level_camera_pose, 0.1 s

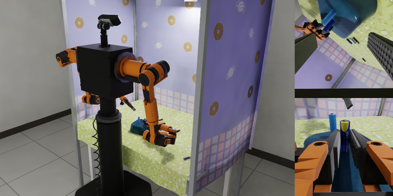R -11 849 1804, -57 17 81, 82 0 57, 13. L -111 802 1939, 66 50 -56, 20 60 78, 71. Camera 938, 0 34 94, 100 0 0
R497712701443517581582500557013 L472700735566550444520560578071

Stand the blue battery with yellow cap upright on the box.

R497713701444517581582499557041 L472700735567550445520560578073
